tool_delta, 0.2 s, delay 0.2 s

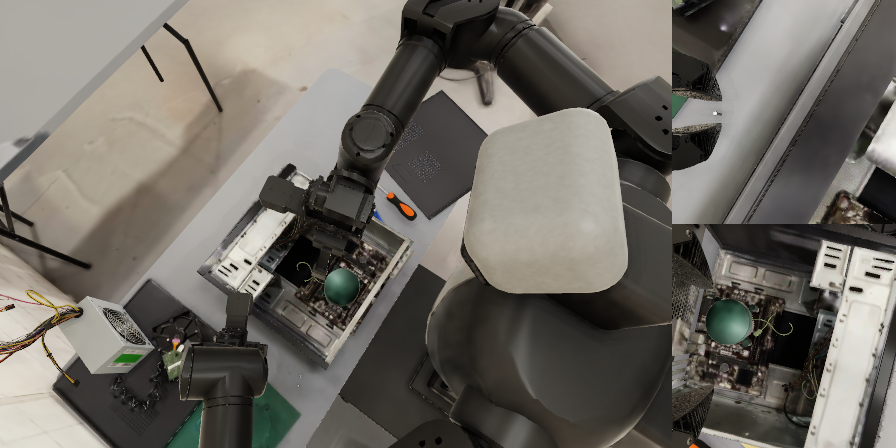R -12 731 220, -8 100 3, 35 0 94, 92. L -205 960 35, 1 99 15, 100 0 -8, 22. Camera 985, 0 93 35, 100 0 0

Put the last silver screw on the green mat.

R500500500500500500501 L498502511500500500497
